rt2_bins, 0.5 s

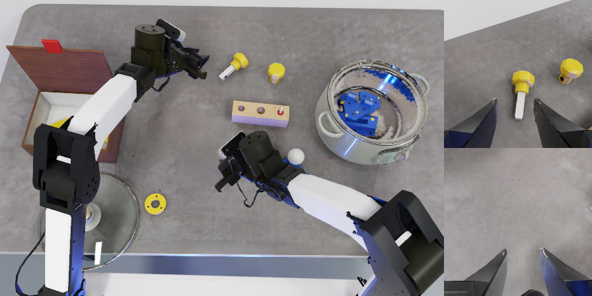R 347 -13 59, 50 49 -72, 70 -71 0, 30. L 592 57 139, 61 -61 -50, -65 -75 13, 33. Camera 2 1 882, 41 0 -91, 1 -100 1

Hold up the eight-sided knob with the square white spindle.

0 128 128 128 128 128 128 167 125 119 86 143 129 115 161
